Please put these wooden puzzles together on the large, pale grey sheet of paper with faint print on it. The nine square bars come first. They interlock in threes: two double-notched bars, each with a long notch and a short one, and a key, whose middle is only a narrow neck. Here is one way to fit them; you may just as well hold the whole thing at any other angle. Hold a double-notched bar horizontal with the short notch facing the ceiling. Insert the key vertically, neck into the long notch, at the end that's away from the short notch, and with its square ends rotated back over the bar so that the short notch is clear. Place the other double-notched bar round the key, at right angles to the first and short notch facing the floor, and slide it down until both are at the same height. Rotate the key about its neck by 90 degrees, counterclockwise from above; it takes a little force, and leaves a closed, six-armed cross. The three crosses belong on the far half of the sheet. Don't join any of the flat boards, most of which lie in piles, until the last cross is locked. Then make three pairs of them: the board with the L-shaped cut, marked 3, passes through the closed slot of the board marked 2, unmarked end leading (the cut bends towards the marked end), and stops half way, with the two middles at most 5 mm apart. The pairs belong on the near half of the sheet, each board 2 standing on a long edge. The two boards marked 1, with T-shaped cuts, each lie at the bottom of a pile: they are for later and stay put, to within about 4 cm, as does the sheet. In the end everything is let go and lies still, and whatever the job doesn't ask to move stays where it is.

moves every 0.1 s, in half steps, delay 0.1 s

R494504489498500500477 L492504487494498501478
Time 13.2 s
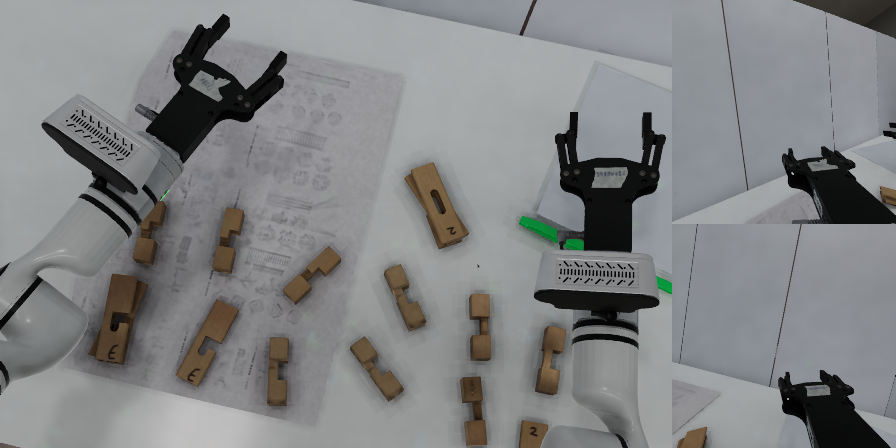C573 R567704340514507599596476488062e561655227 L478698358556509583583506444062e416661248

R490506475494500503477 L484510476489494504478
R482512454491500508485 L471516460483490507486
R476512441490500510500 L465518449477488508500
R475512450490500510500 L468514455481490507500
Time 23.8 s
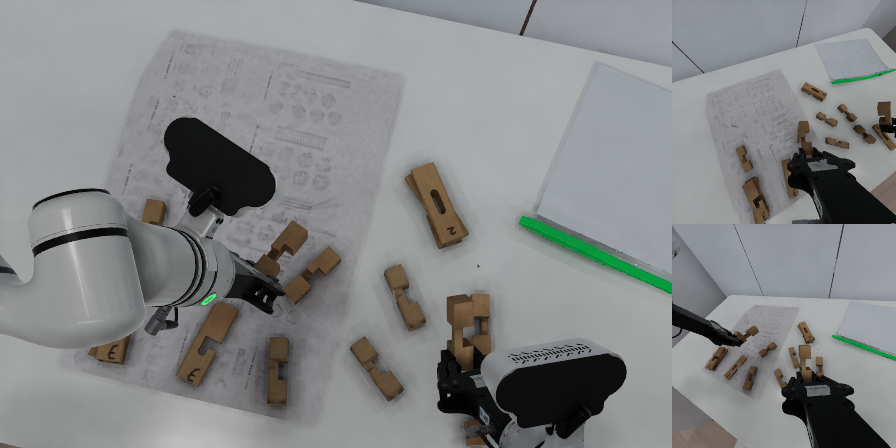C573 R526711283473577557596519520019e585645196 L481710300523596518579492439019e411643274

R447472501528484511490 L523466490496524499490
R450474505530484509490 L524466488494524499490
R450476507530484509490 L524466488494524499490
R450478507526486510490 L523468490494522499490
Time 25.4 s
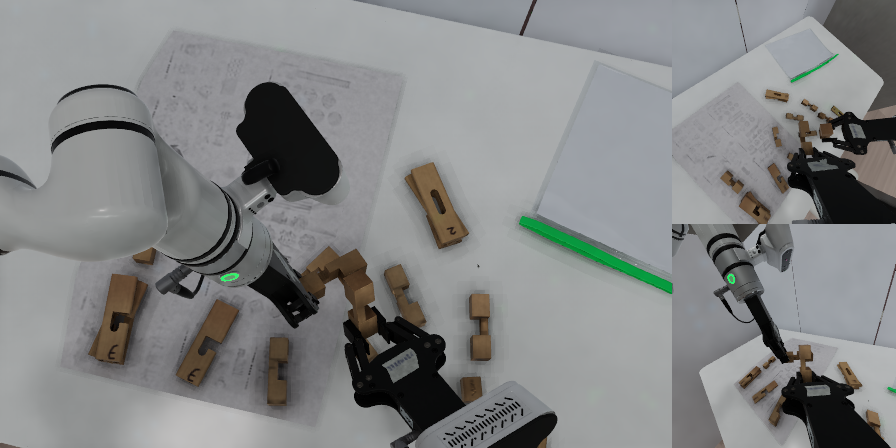C573 R503701289450545574586516548019e578650186 L491697293528596499552484416019e418633283

R501498506
R503498504
R503498504
R503498504
hold
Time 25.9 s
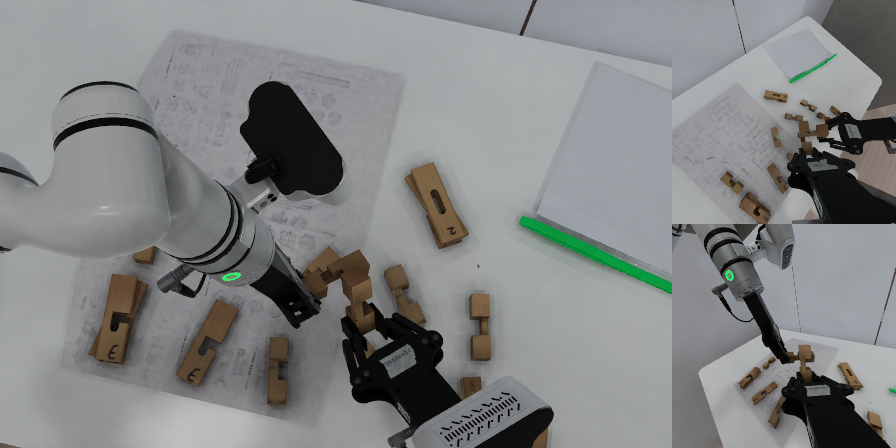C573 R503701290450545574586516548019e577651187 L491696293528596499552484416019e419633283

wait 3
R494502511
R487504520500498502490
R487502520
R492502514
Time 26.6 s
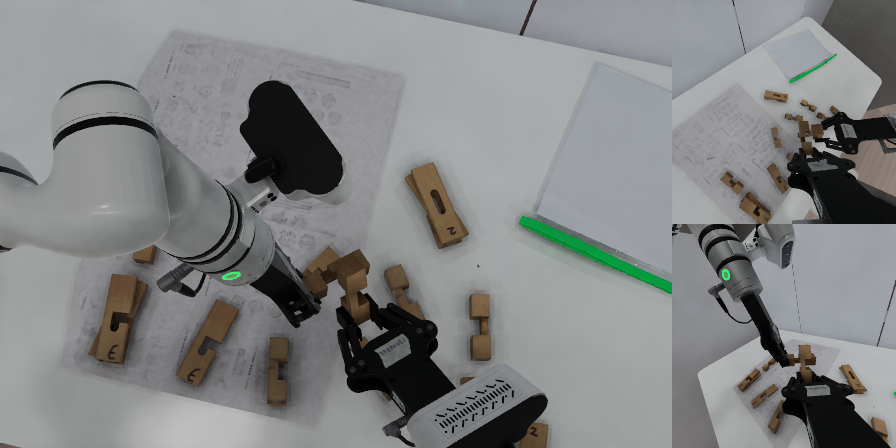C573 R502701293449544574586516549019e577652190 L491696293528596499552484416019e419633283

R495506505
R500512500
R502514498
R501514496500502502490
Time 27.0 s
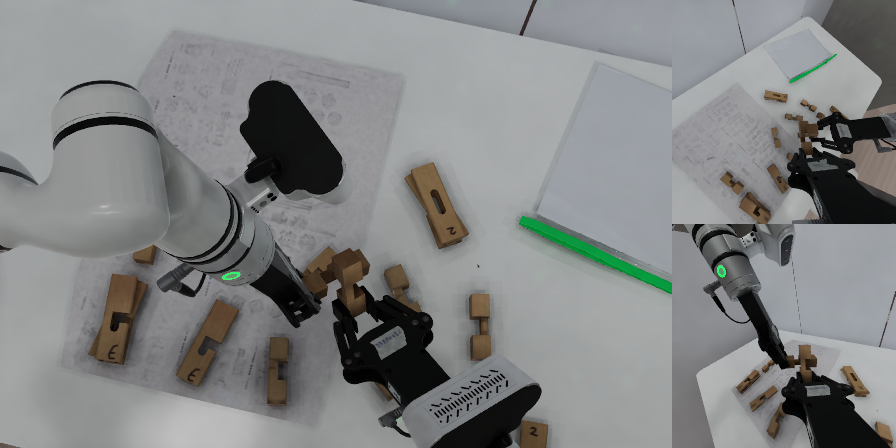C573 R501702294449544574586516549019e576653191 L491696293528596499552484416019e419633283

R499514496503502506490
R499514496507504507490
R502516498509504507490
R502516500509504507490
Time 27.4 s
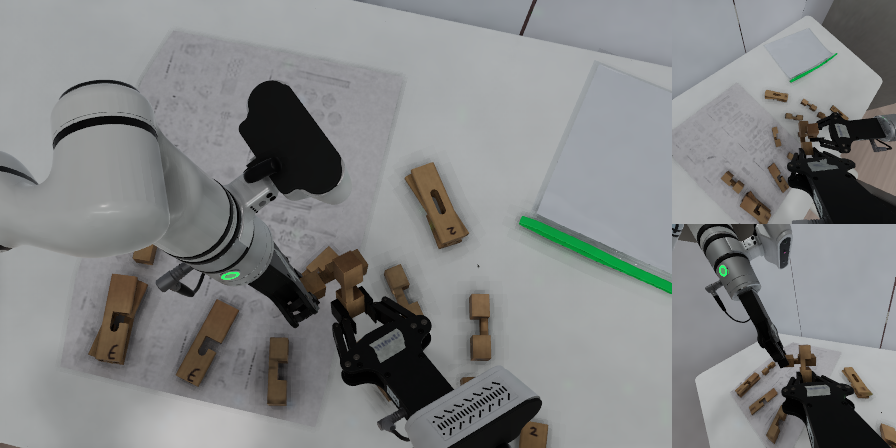C573 R500703294449538577586517549019e573654188 L490696293528596499552484416019e419633283

R502516500511504506490
R502514500511504506490
R500516500511504506490
R500516502511504506490
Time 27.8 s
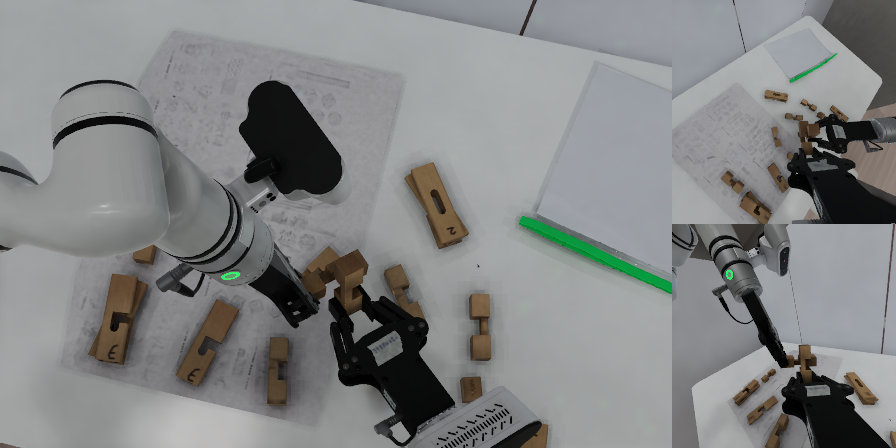C573 R500703295448527581586517549019e567657185 L491696293528596499552484416019e419633283

R498516502509504507490
R499514504509504507490
R500510502507490503490
R502504498504476501490
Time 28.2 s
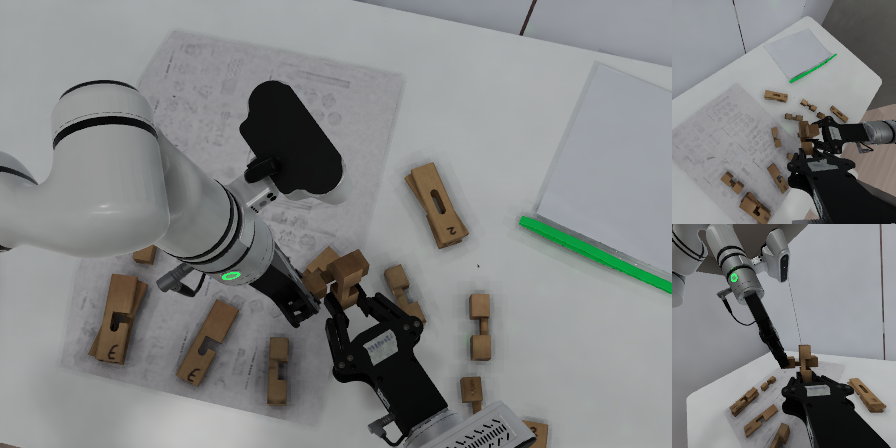C573 R499704297448517584585518549019e561660186 L491696293528596499552484416019e419633283

R498502502502482500490
R493502507500494502490
R489500506
R493498507500508502490
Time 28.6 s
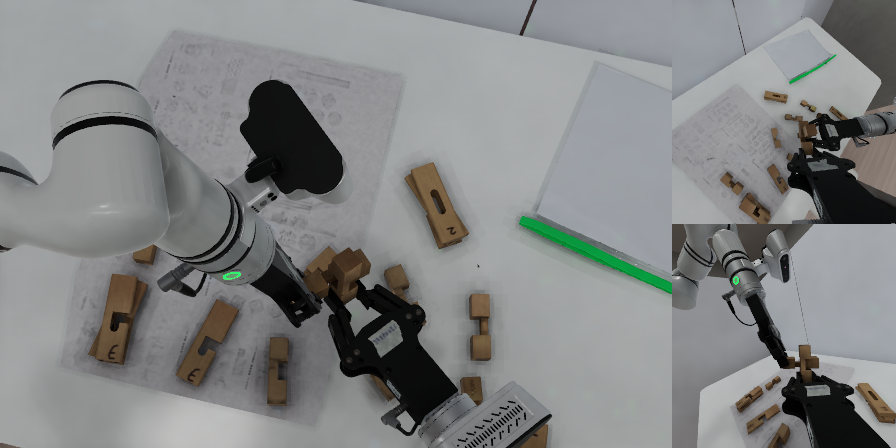C573 R498703298440515579580518557019e566659192 L491696293528596499552484416019e419633283

R496496511500516500490
R497494507498512500490
R501500506500508498490
R505504505501508496490
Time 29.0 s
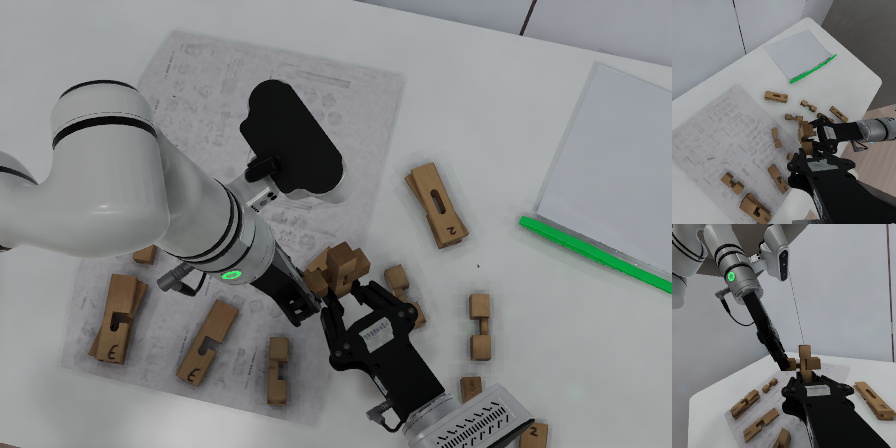C573 R498704299446516583584518551019e561661190 L491696294528596499552484416019e419633283

R505504503
hold
hold
hold
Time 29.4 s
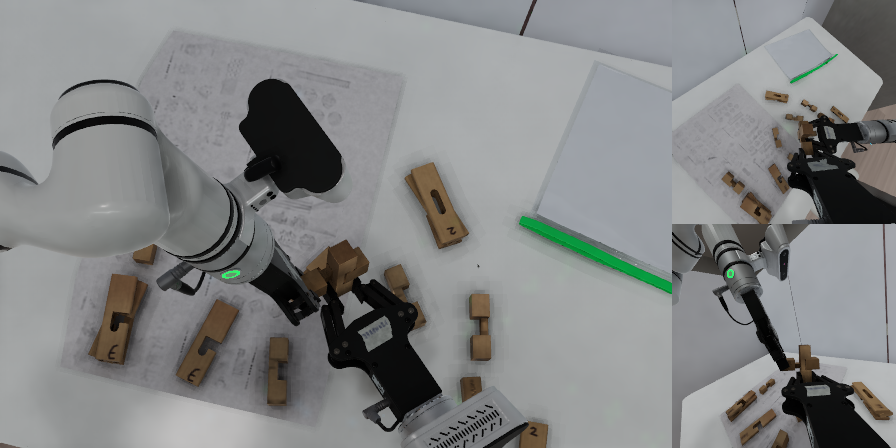C573 R498704300449516584586517549019e559661188 L491696294528596499552484416019e419633283

R502500502498500500514
R502500502498500500513
R502500500500500500511
L499502504
L499502504
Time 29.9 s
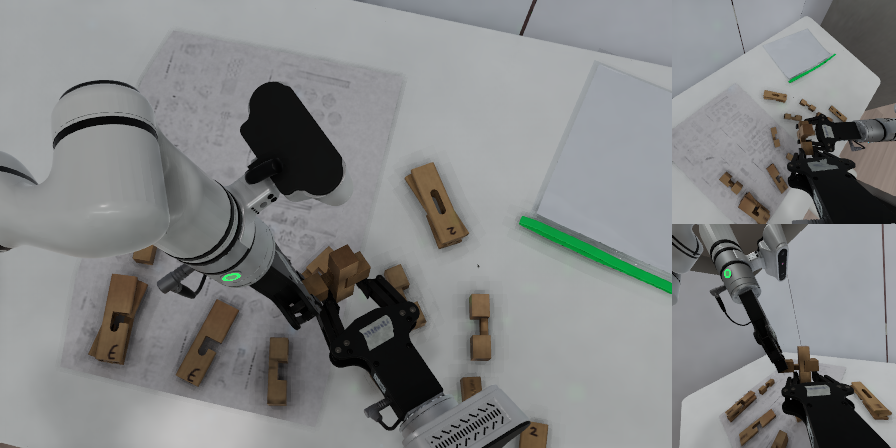C573 R498704300449516584586517549031e559661188 L491696293528596498551483416019e419633283

hold
hold
R506498487
R514496475
R525506455497498494509
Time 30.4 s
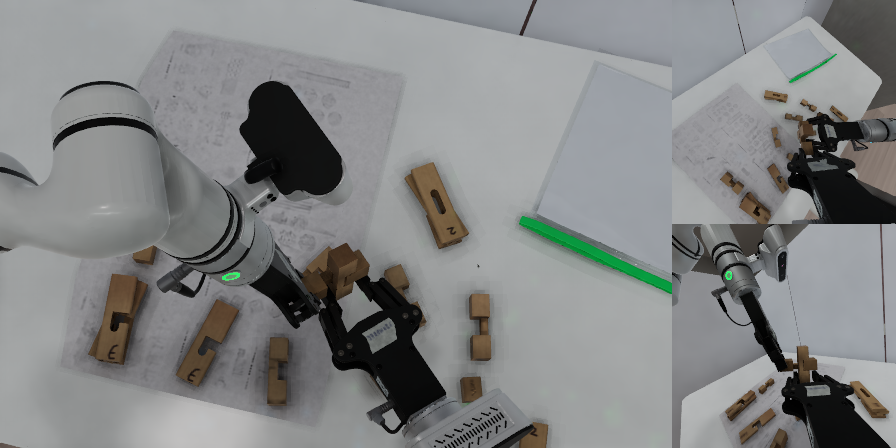C573 R499704299449517585586517548031e560660187 L491696293528596499552484416019e419633283

R533514444492496489509
R532516448492496489506
R528526452492492487500
R528540451487490482500
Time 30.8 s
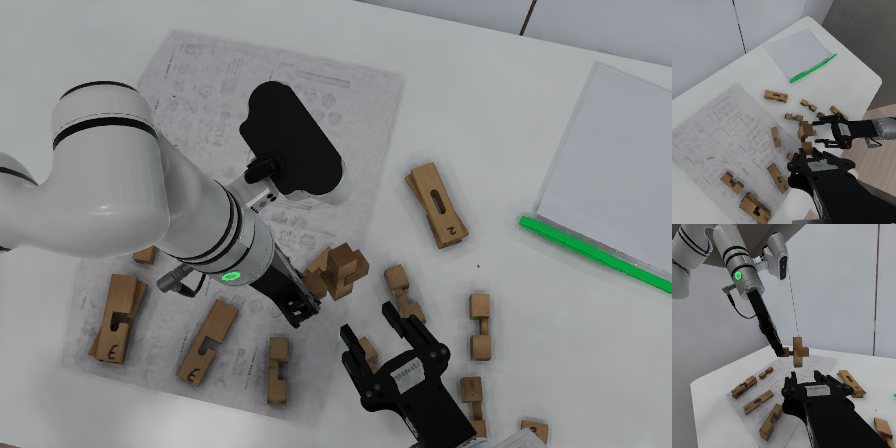C573 R506707289449524582586513550039e566656180 L491696293528596499552484416019e419633283

R529542454486492480500
R523538457488492480500
R523544457486492480500
R522542462487492482500
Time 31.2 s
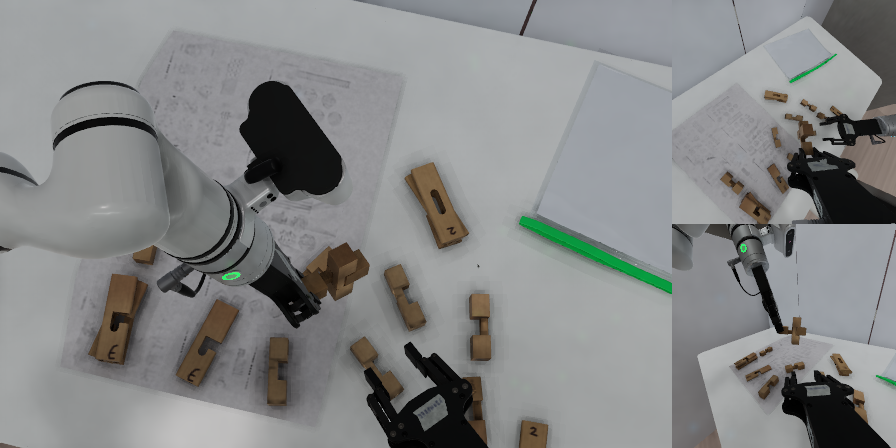C573 R512715280449539577584506553039e573651178 L491696293528596499552484416019e419633283

R516536473489492486500
R511530480492494489500
R507526485494496491500
R504524487494496491500
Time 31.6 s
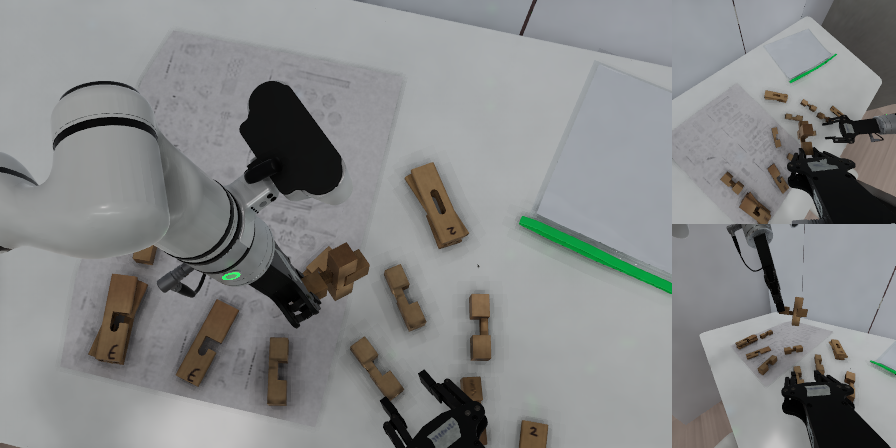C573 R515723275450549572583502556039e577648178 L491696293528596499552484416019e419633283

R504520489495496493500
R503514491497496496500
R498510498
R494512503
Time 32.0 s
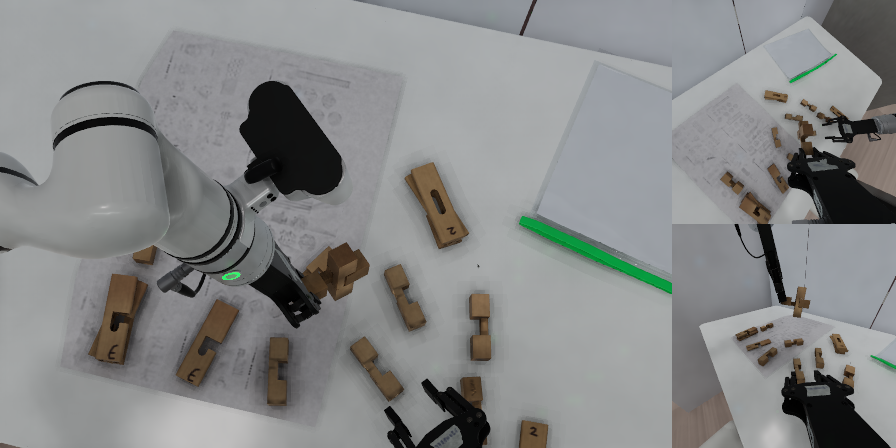C573 R516726273451553569581500558039e578648179 L491696293528596499552484416019e419633283

R491512506
R491512508
R495506505
R496500503
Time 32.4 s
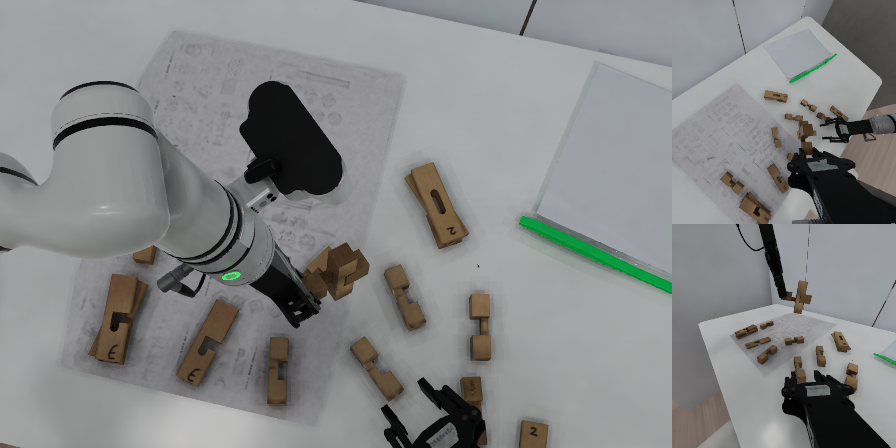C573 R515729274451553569581500558039e577650181 L491696293528596499552484416019e419633283

hold
hold
R491512508
R488522512
R490524514
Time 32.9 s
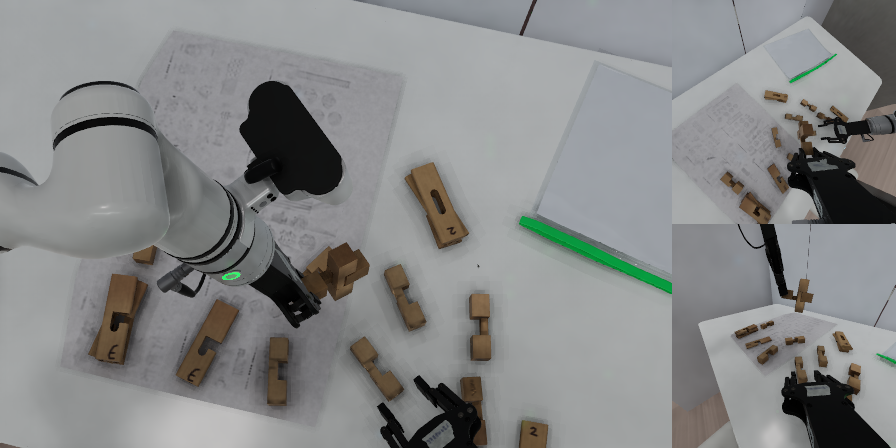C573 R514730275450553569581500558039e576651182 L491696293528596499552484416019e419633283

R494516511
R493512509
R493512509
R495512509
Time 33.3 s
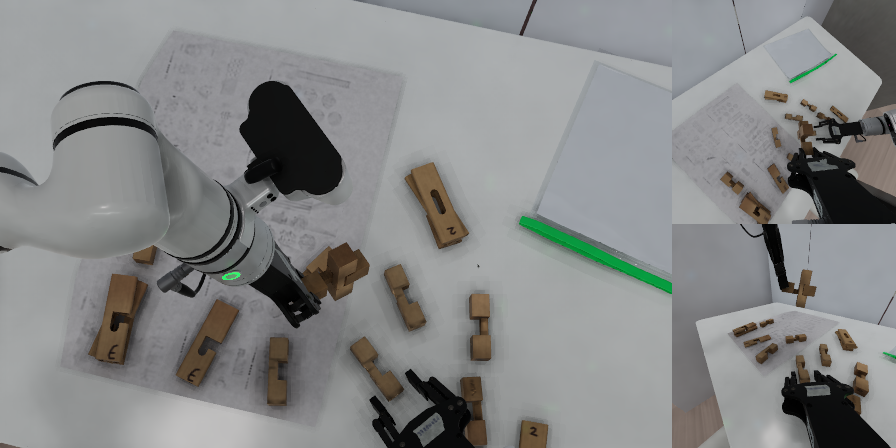C573 R513734277450553569581500558039e573653184 L491696293528596499552484416019e419633283

R497510507
R497508507
R497508507
R497506505
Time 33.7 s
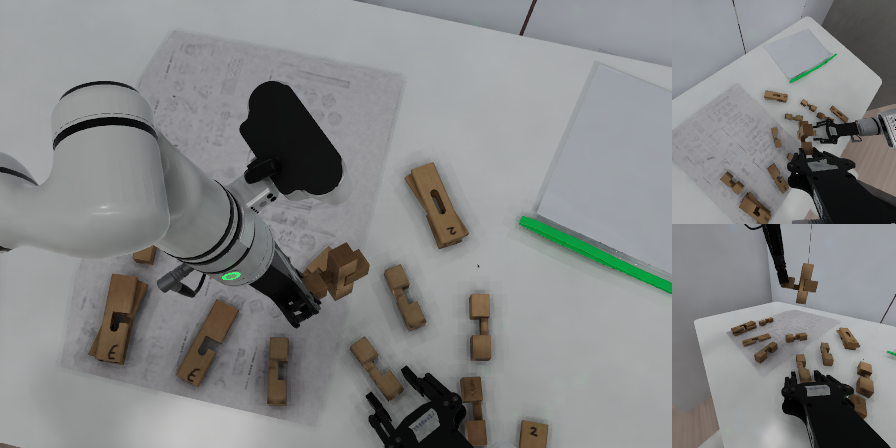C573 R512736278450553569581500558039e571655186 L491696293528596499552484416019e419633283

R499504504
R500500502500500500460
R500500502500500500460
R500500502500500500473
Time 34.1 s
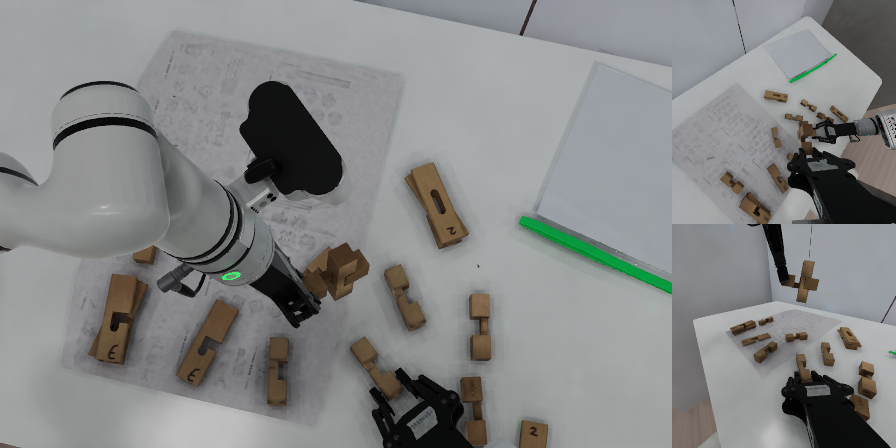C573 R512737279450553569581500558023e571655186 L491696293528596499552484416019e419633283

R500500500500500500481
R500500500500500500481
R500500500500500500481
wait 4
R500482500
R500466500
R489434508501502504490
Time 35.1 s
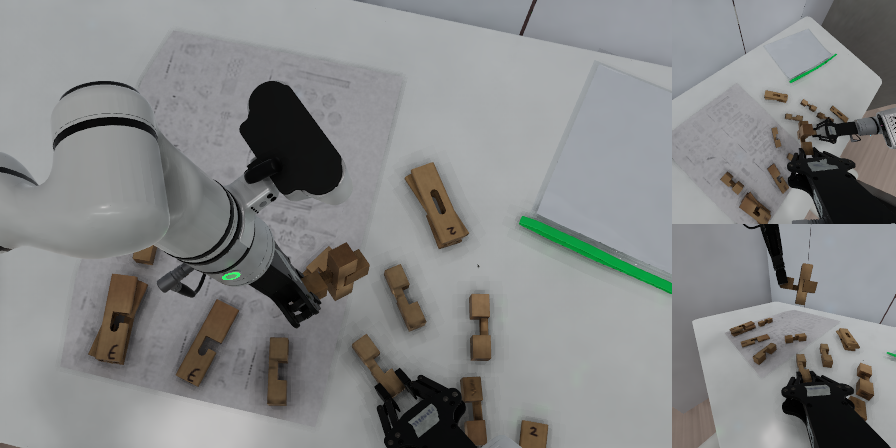C573 R512734279451553569581500558019e572654186 L491696293528596499552484416019e419633283

R481412518501504506490
R495402541502504510490
R515406560502504512490
R526408571503504508490
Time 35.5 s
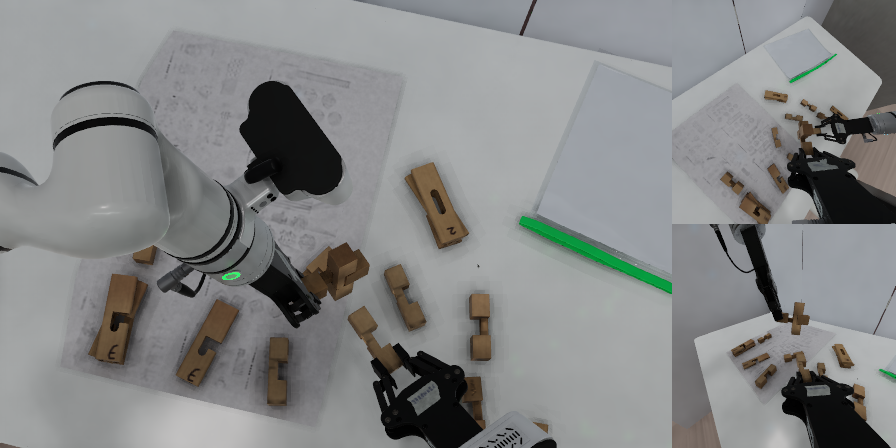C573 R511718285450550571583505555019e580649188 L491696293528596499552484416019e419633283

R522406569503502508490
R502398560503502508490
R488394551503502506490
R461390531501502508490
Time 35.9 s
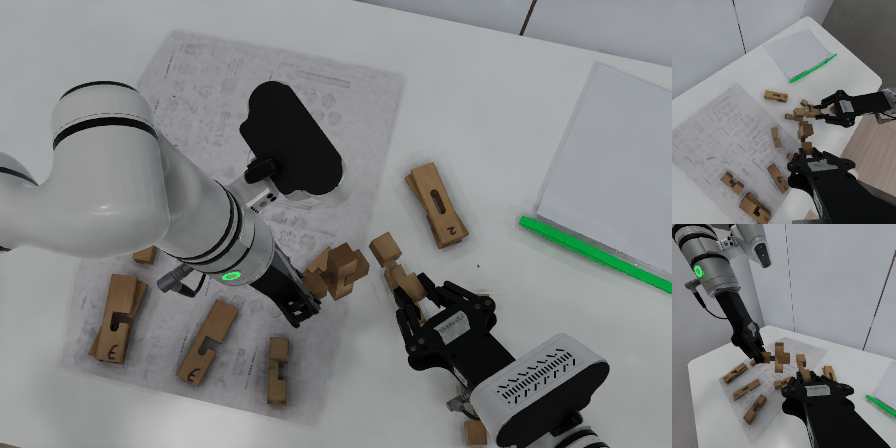C573 R514699298450547573585510552019e589642199 L491696293528596499552484416019e419633283

R448394517501502508490
R444428493503502508490
R458464483503502506490
R468488477499502506490
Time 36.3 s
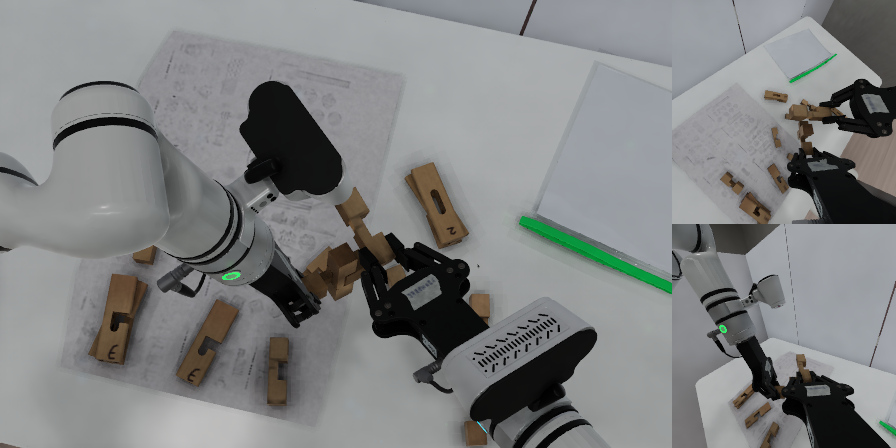C573 R506682301449543575586513550019e590640205 L491696293528596499552484416019e419633283

R474492480
R479492483499502504490
R483494487
R488502488
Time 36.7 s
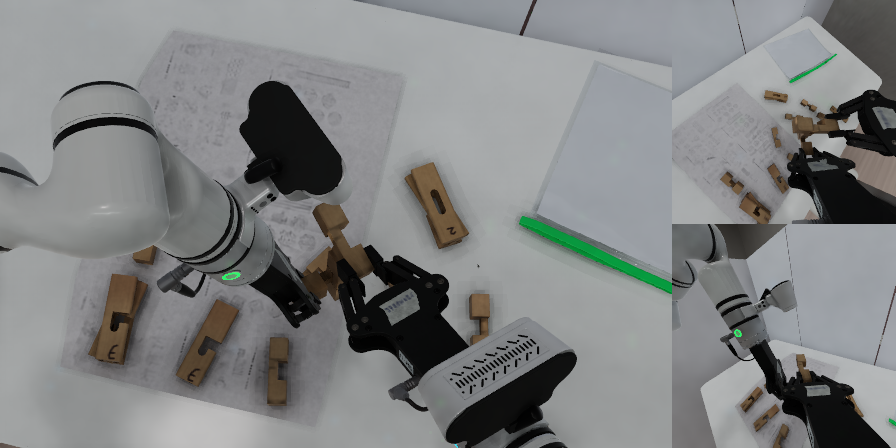C573 R502680298450542576586516549019e587644202 L491696293528596499552484416019e419633283

R494510489
R498516488
R500518490
R499514492
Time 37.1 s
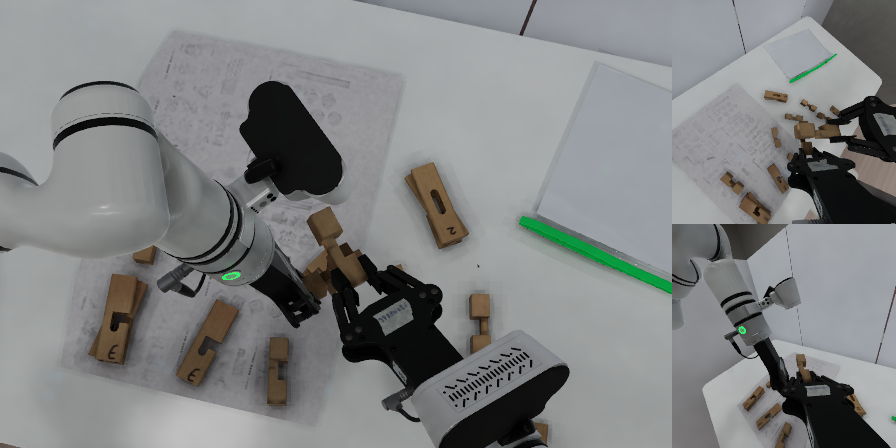C573 R501682296449542576586516548019e585645200 L491696293528596499552484416019e419633283

R499506494
R497502496
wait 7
R502514498
R505526495
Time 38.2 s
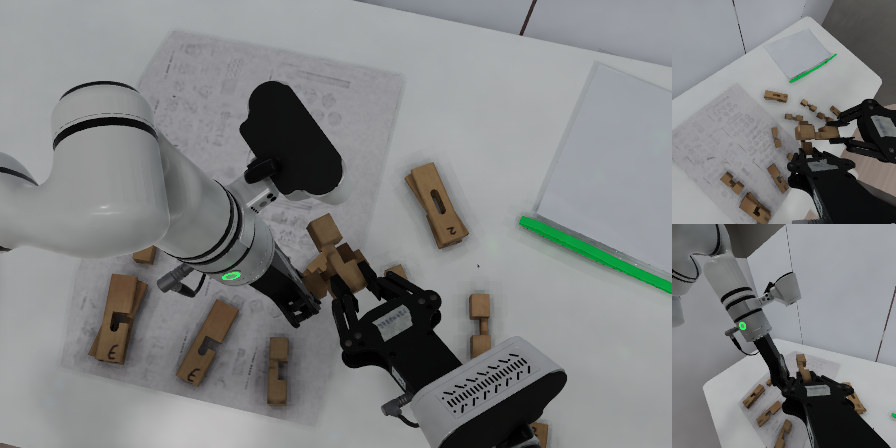C573 R500683295449542575586516549019e585646198 L491696293528596499552484416019e419633283

R503526493500500502490
R497514496
R492506503500498502490
R493502509
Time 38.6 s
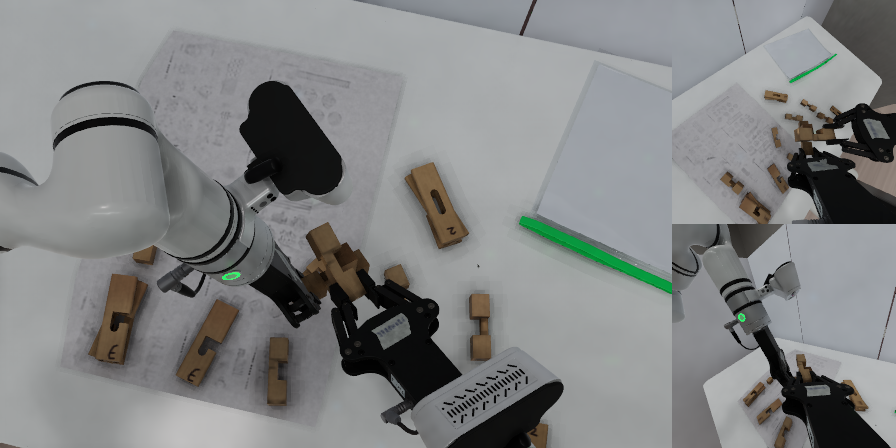C573 R500686294448541575585517549019e584647196 L491696293528596499552484416019e419633283

R494500511
R493498509500498498490
R495496509495498495490
R495492507493496493490
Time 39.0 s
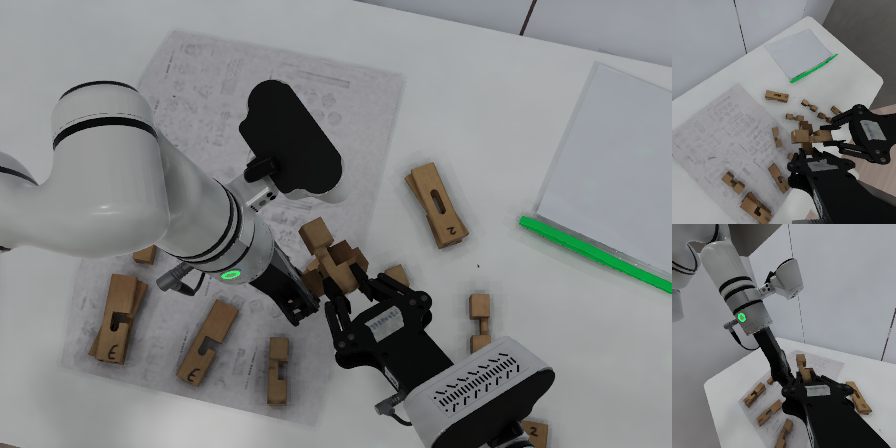C573 R499687296448542574585517550019e584646200 L491697294528596499552484416019e419633283

R495490507490496492490 L501498496
R497490507490496492490 L503498495
R499490506490496492490 L503498495
R499490508488496492490 L504498497
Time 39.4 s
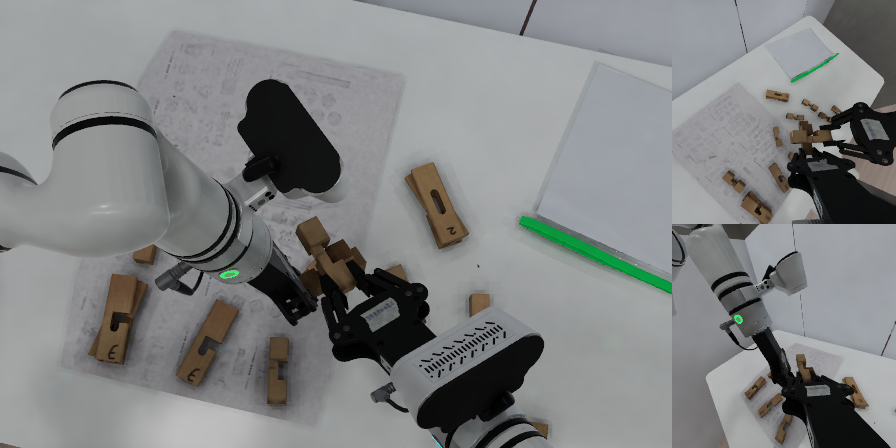C573 R498687296449551569585517550019e587641211 L490697294527596499552484416019e418633283

R500492510488496492490 L504498497
R502494510490498492490 L504498497
R501496508492498489490 L504498497
R501500506492498487490 L504498497
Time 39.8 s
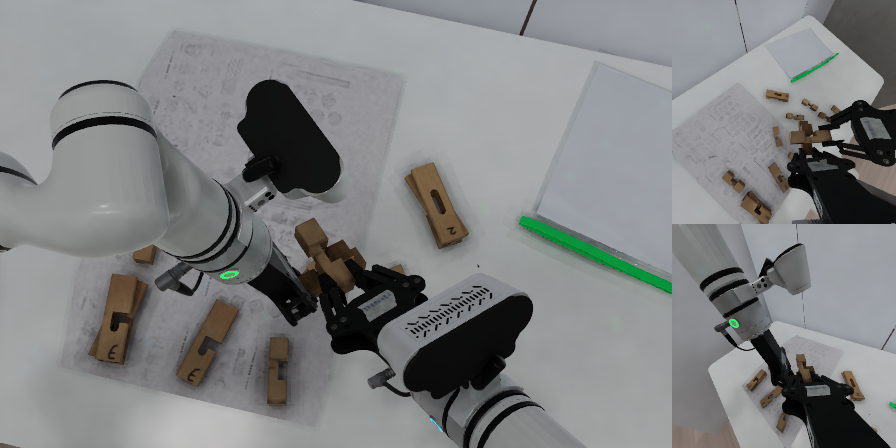C573 R498687296451561562585517551019e589634222 L490697294527596499552484416019e418633283

R503500504498498488490 L504498497
R507500503504498489490
R506502501505500491490
R504502501
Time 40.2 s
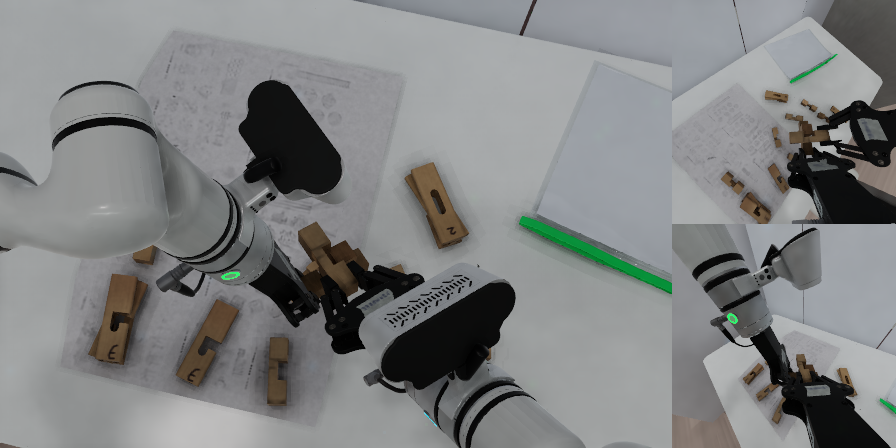C573 R499688296455566561585511551019e588631228 L491696293528596499552484416019e418633283

hold
hold
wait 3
R502506502
R506514499498500498490
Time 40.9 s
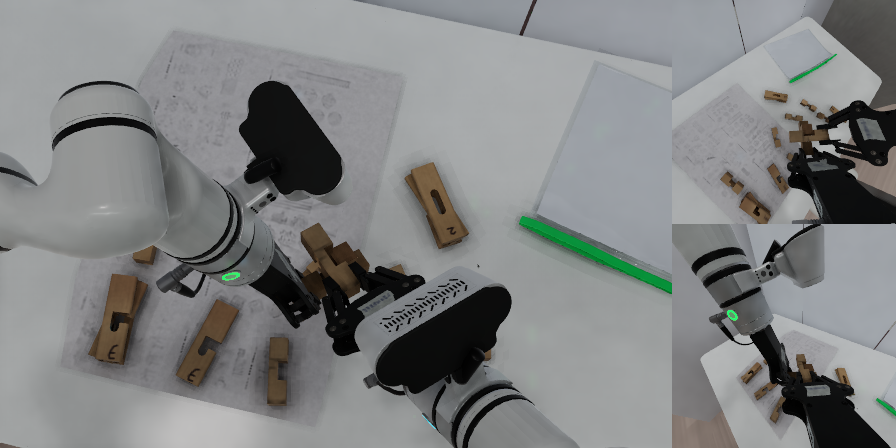C573 R499688296456566561585510551019e587632228 L491696293528596499552484416019e419633283

R506518497
R504516497
R500512498
R500510498
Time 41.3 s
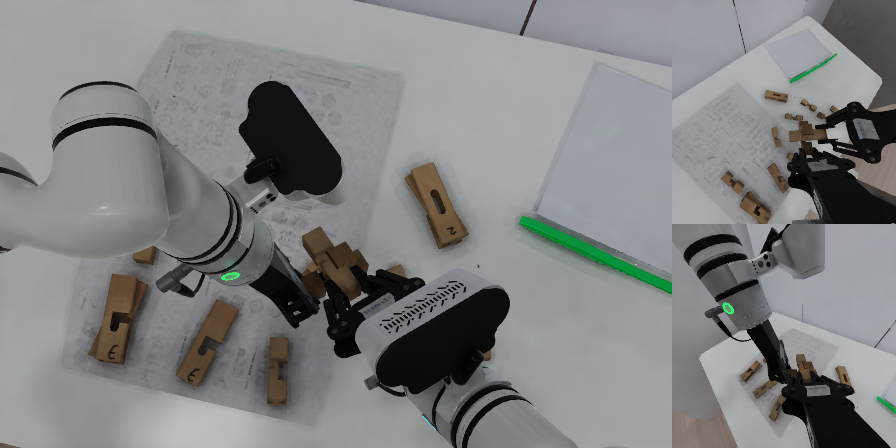C573 R499690296456566560585510551019e587632228 L491696293528596499552484416019e419633283

R500506498500500500490
R497504496
R497504496
R497504496498500502490
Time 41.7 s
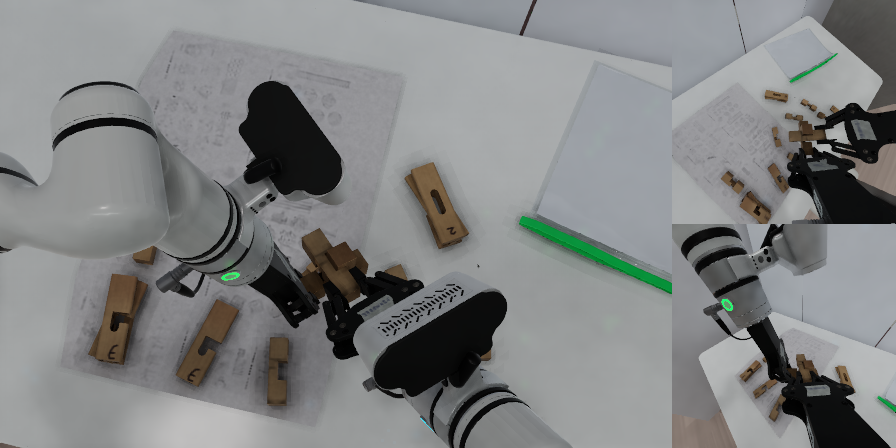C573 R499691295456566561585509551019e587633227 L491696293528596499552484416019e419633283

R501506494497500507490
R505508495495502507490
R505510493493502507490
R507512491493502507490
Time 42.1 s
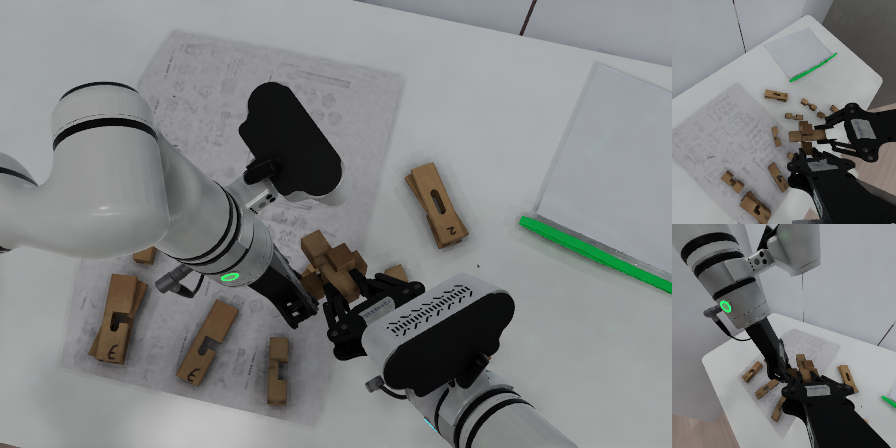C573 R499692295454566560585513551019e588633226 L491697293528596499552484416019e419633283

R503510493497502505490
R499510492 L497502505
R497510492 L495502505
R497512494 L496502503
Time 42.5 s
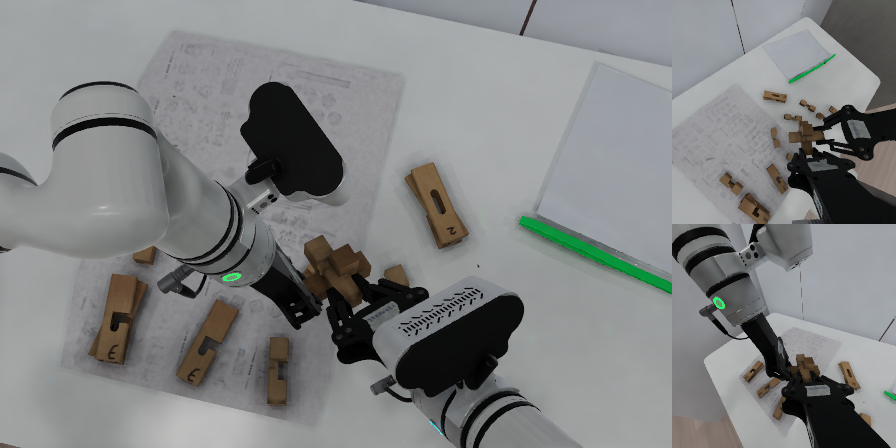C573 R500693294453565560585516550019e588634224 L491696293529596498551483416019e419633283

R500514498 L496502503
R500514500
R501518496
R503522491
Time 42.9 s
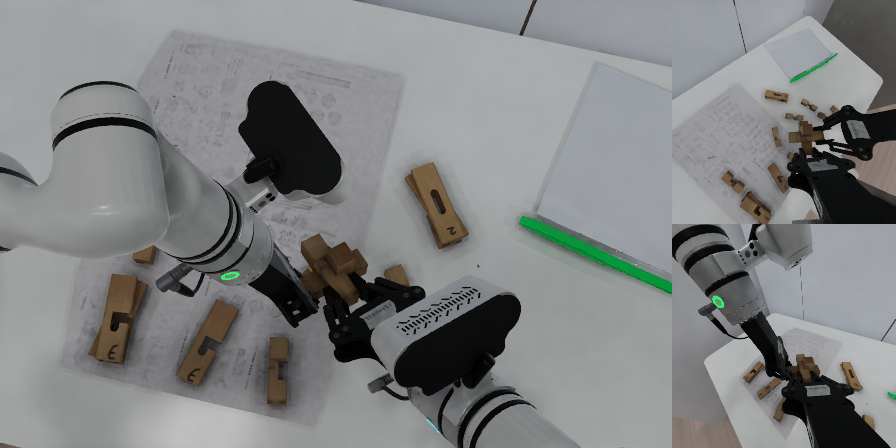C573 R499694295452564560585517550019e588635223 L490697293528596499552484416019e418633283

R505518491 L504498497
R505512493 L506496499
R507512495 L506496499
R507512493 L506496499
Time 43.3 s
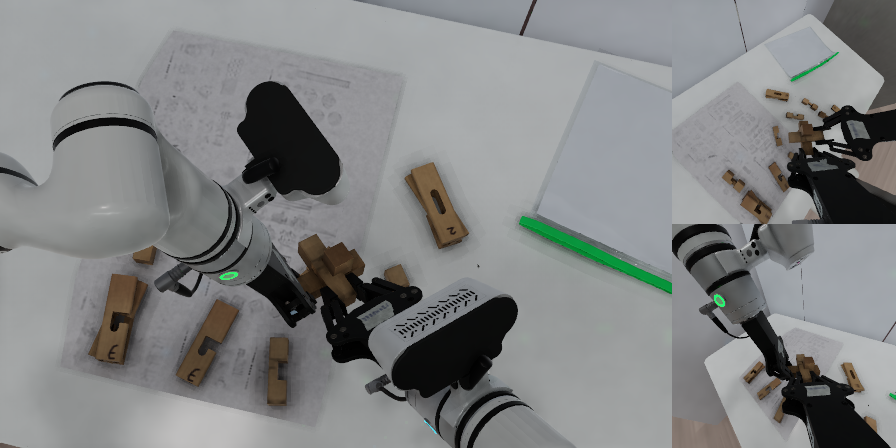C573 R498694295452564560585517550019e587635223 L490697293527596499552484416019e418633283

R507512493 L506496499
R507512493 L504496499
R505512493 L504498499
R505512493 L504498499
R507512493 L504498499
R507512493 L504498499
R505512493 L504498499
R505512493
R505512493
R505512493
R505512493
R506506497
R506500499
R504496499494500501490
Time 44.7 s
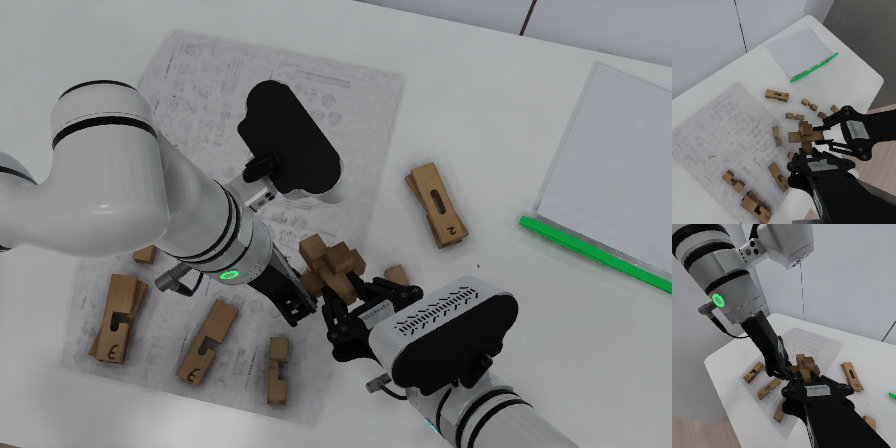C573 R499694295452565560585517550019e588634224 L490697294528596499552484416019e418633283

R502494498494498501490
hold
L496504499
R498500498 L494504499
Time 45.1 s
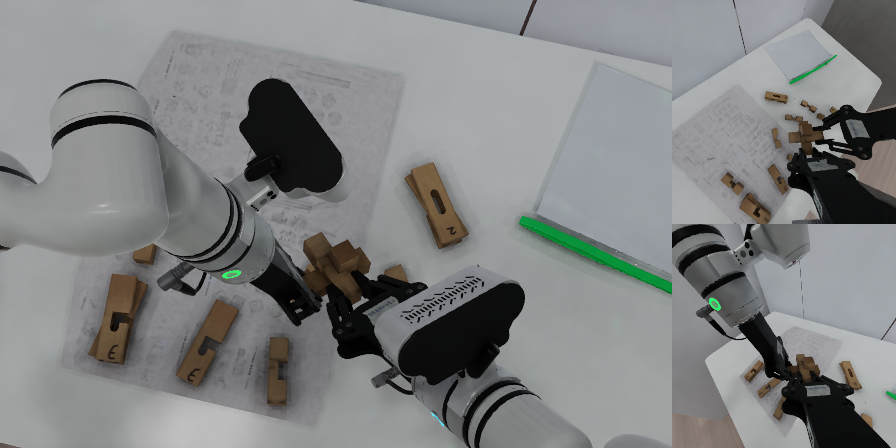C573 R500693295452566558585518550019e589632226 L491696294529596499552484416019e419633283

R495500497 L494504499
R495500497 L493504497
R495500497 L493504497
R495500497 L493504497
R497500496 L493506497
R497500496 L493506497
R497500496 L496504499
R497500496 L494504499
R495502497 L494506499
R495502497 L493506497
R497500492498500502490 L493506497
R498498486 L493506497
R496500487 L494506499
R494504491496500503490 L492506501
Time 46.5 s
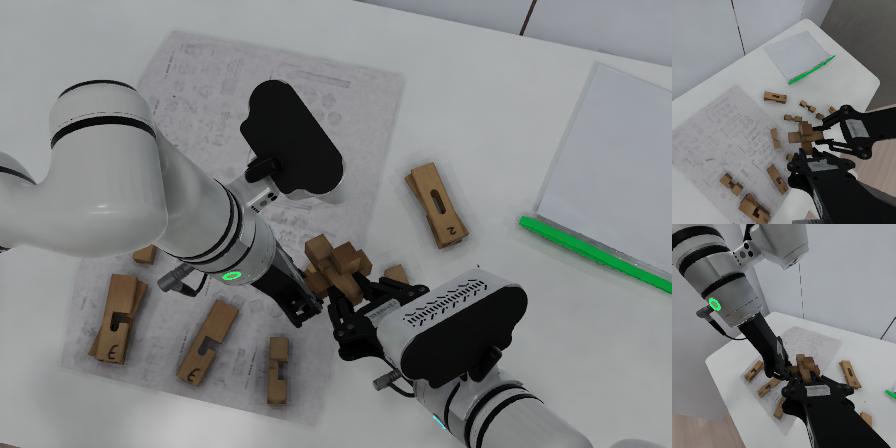C573 R500693295452566558585518549019e589632225 L492696293529596499551483416019e418633283

R492508491 L492504503
R492510491 L492504503
R495510497 L494502503
R498512502 L496502503
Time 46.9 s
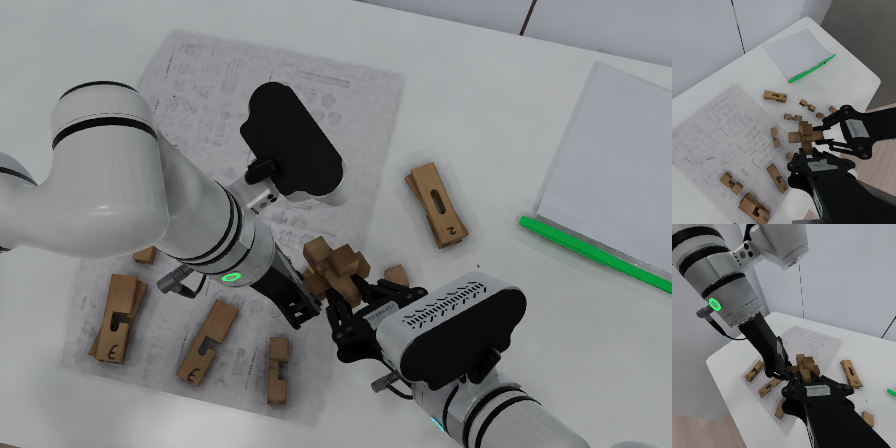C573 R499694294452566558585519549019e589632225 L491696293528596498551483416019e419633283

R500510500
R501514496
R501518492
R500522490
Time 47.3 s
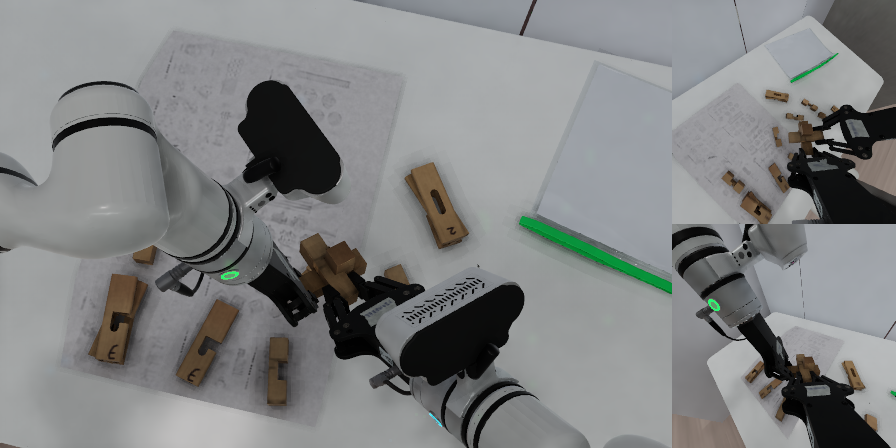C573 R499694295451565558585520550019e588633225 L490697294527596499552484416019e418633283

R503518491 L504496499
R505512493 L506496499
R505512493 L508496499
R507512493 L508496499
